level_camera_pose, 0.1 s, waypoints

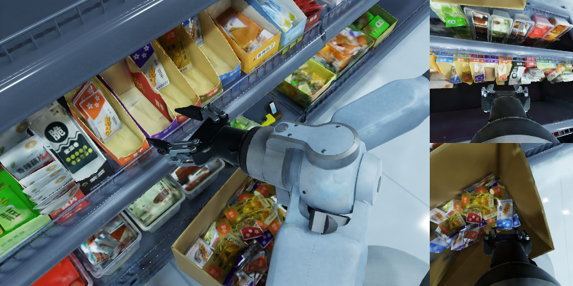R 225 903 322, 11 98 -13, 92 -5 40, 57. L -86 477 335, -78 37 50, -56 -5 -83, 75. Camera 1179, 0 85 53, 100 0 0
R556726331511598487592495540057 L479619334422537550444495417075

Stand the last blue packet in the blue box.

R556713331510599487592496540052 L478619334422537550444495417075
